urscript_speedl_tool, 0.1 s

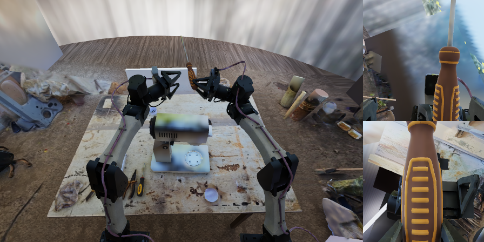R 50 412 569, -95 -19 27, -7 92 39, 28. L -23 418 606, 80 -11 59, 11 -94 -32, 75. Camera 924, -1 75 66, 100 1 0

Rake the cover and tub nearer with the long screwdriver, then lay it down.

speedl(in_tool([0.000, 0.000, 0.004, 0.00, 0.00, 0.00]), a=5) # right
rq_move(255) # right
speedl(in_tool([-0.031, -0.006, 0.047, 0.02, -0.01, -0.03]), a=5) # left
rq_move(41) # left
